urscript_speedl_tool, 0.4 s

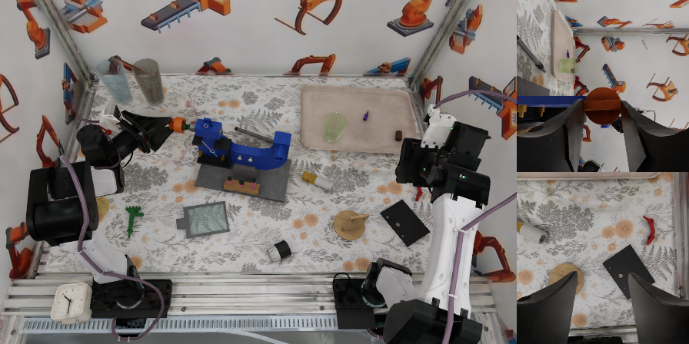R 376 723 416, 5 71 70, 100 -1 -7, 54. L -225 758 567, 65 1 76, -1 -100 2, 37. Camera 954, 2 87 49, 100 -2 0

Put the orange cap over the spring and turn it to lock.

speedl(in_tool([0.000, 0.000, 0.000, 0.00, 0.00, 0.00]), a=5) # right
rq_move(112) # right
speedl(in_tool([-0.023, -0.002, 0.014, 0.01, -0.02, -0.01]), a=5) # left
rq_move(255) # left
